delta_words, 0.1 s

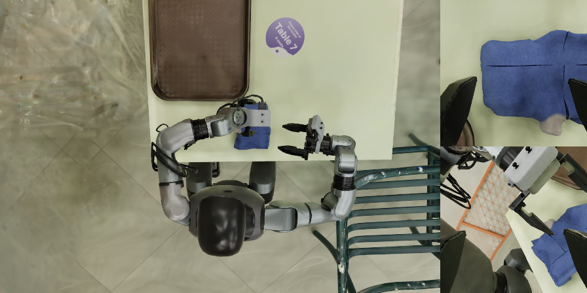R 147 1188 -256, -97 19 12, 23 82 53, 82. L 64 1296 -218, 45 88 -16, -2 -17 -98, 81. Camera 1361, -3 97 -23, 100 3 0

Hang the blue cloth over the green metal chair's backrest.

R right 5 up 2 away 10 tipnear 8 cw 3 tipleft 7 L right 0 tipaway 0 open 1
